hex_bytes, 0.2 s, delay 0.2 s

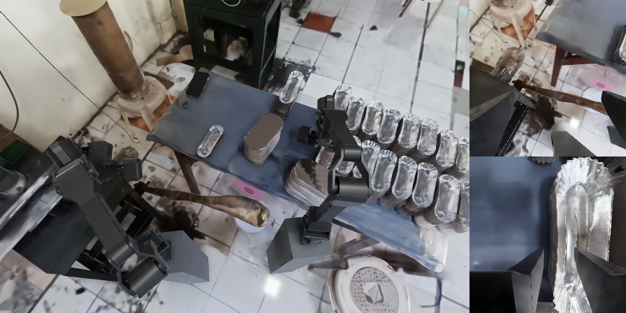R 315 821 492, 22 96 18, 89 -12 -45, 30. L -374 672 346, -1 78 62, 100 0 1, 84. Camera 915, -2 87 48, 100 2 0

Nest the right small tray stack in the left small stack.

8398675D78AB8D5850A7680080080080080080002E
